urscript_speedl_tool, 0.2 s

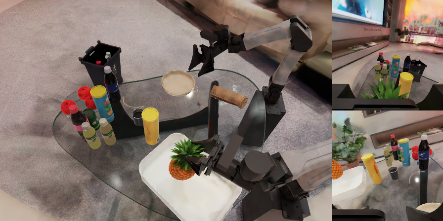R 140 673 769, -81 21 -54, -50 23 84, 72. L 67 579 300, -83 0 56, 55 -9 83, 44. Camera 869, 0 78 62, 100 0 0

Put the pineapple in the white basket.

speedl(in_tool([-0.031, 0.080, -0.029, -0.37, -0.04, 0.27]), a=5) # right
rq_move(1) # right
speedl(in_tool([-0.104, -0.084, -0.061, 0.33, 0.02, -0.02]), a=5) # left
rq_move(255) # left
